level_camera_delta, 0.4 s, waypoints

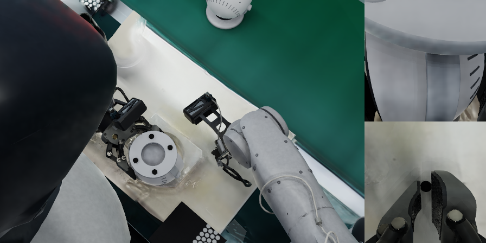R 95 1086 298, -16 97 20, 78 0 63, 8. L -68 1027 249, 74 19 -64, -63 -12 -77, 91. Camera 1098, 0 95 31, 100 0 0

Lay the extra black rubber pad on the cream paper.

R500501500499500500508 L500500500500500500489
